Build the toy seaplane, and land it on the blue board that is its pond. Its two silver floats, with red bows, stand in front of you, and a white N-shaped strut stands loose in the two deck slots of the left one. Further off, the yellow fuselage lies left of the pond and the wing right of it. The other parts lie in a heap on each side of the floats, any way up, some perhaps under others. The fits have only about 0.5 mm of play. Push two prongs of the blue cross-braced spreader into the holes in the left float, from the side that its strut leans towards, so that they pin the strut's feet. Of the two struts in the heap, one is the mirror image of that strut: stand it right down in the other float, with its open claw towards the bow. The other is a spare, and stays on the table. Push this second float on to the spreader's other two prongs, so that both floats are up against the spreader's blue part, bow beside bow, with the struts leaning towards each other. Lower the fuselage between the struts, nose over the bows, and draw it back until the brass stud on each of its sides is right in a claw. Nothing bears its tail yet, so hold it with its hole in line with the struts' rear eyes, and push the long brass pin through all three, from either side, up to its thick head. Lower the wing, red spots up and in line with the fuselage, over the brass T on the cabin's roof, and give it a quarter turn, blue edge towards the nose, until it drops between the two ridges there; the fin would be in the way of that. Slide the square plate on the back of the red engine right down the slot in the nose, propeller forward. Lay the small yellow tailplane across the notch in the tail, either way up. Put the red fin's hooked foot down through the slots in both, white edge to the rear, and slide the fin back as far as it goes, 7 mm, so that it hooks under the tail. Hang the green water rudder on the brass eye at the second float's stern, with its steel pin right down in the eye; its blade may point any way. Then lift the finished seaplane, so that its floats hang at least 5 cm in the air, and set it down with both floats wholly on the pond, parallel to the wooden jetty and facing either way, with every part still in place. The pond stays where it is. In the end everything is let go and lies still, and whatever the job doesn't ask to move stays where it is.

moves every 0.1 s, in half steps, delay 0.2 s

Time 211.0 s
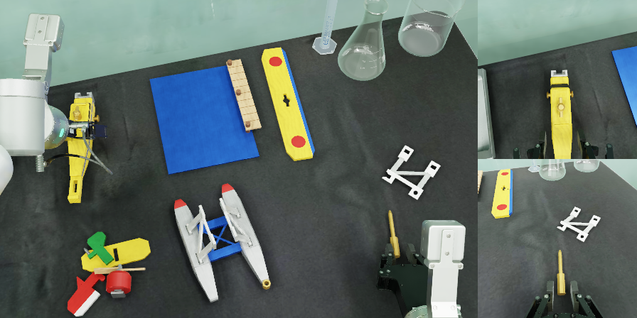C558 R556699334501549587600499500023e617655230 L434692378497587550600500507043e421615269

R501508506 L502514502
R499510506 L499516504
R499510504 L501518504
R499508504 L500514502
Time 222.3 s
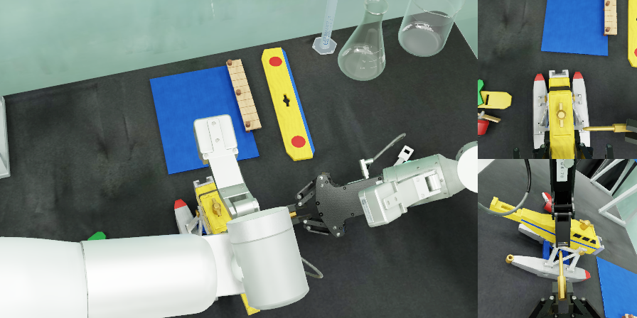C558 R514687341410543494471449581011e616642281 L493684332482587547594500535030e432604279

hold
R496500497
R493500497
R489500494
R487500493500498502490
R489500494
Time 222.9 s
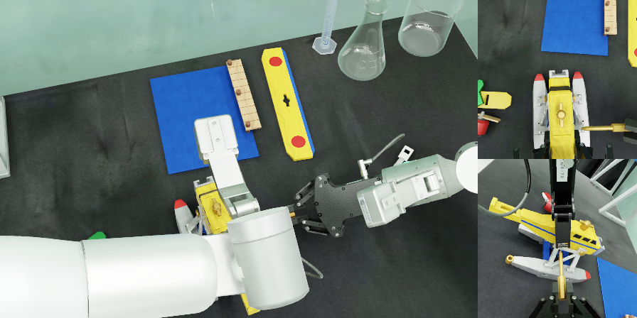C558 R513687341410543494471449581011e615642281 L493684332482587547594500535030e432603279

R491502496
R493500497
R491498496
R491498496
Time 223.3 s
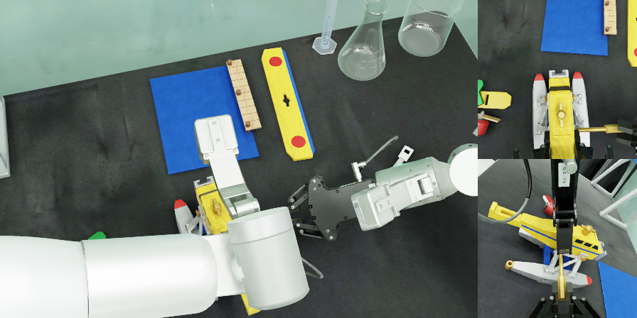C558 R511687340410542493470449581011e614643281 L493684332482587547594500535030e432603279

R491500496
R491500496
R489500496
R487500495
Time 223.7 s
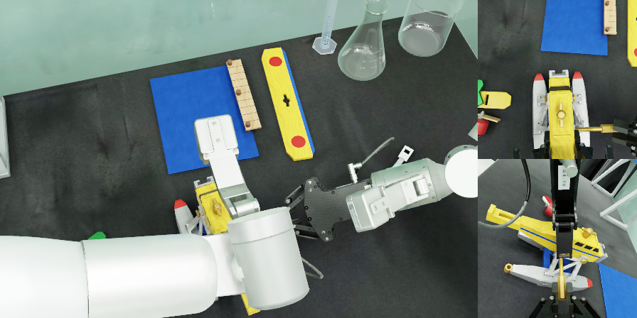C558 R510687339410542493470449581011e614643281 L493684332482587547594500535030e432603279

R485498493
R483496491
R487498493
R485498493
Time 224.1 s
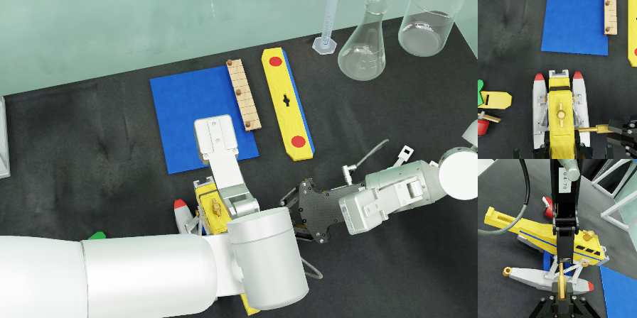C558 R508687339410542493470449581011e613644281 L493684332482587547594500535030e432603279

R485498495
R487498495
R487498493
R487496493
